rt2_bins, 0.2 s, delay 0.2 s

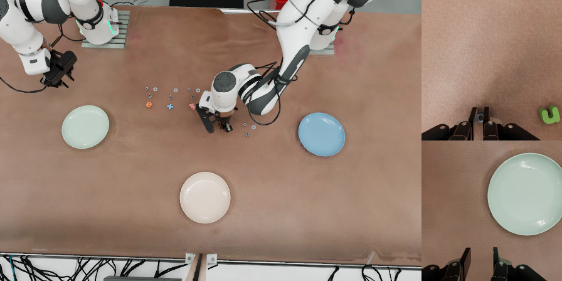R 361 -530 174, 0 1 -100, 88 -47 0, 32. L 463 74 15, 0 0 -100, -89 -45 -1, 13. Camera 870 25 1033, -31 0 -95, -2 100 1

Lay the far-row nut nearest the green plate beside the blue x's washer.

0 128 128 128 128 128 128 163 128 127 138 128 128 128 255
